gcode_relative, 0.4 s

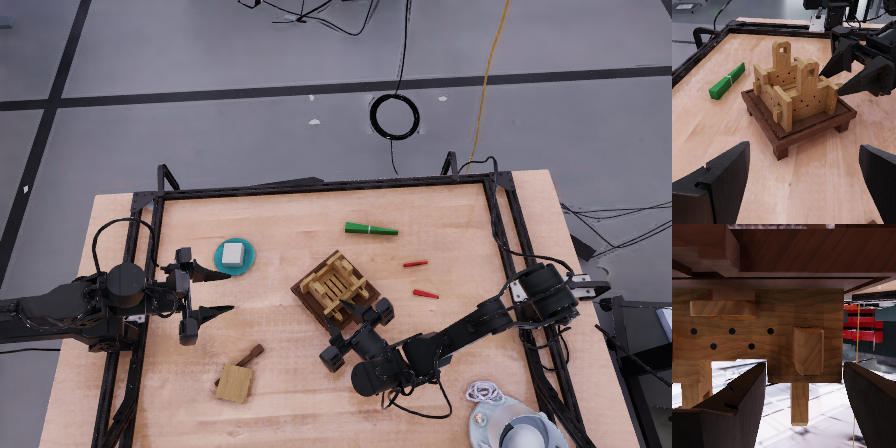R 12 -6 93, 76 60 -26, -62 79 0, 40. L 41 206 174, 15 -91 -38, -99 -16 0, 59. Camera -231 -5 996, 44 -1 -90, -6 -100 -1

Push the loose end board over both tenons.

T1 G91 G1 X-0.2 Y-0.3 Z-0.7 A-0.2 B-0.1 C0.1 S52.1
T2 G91 G1 X0.0 Y0.1 Z-0.3 A0.0 B0.0 C0.0 S58.3
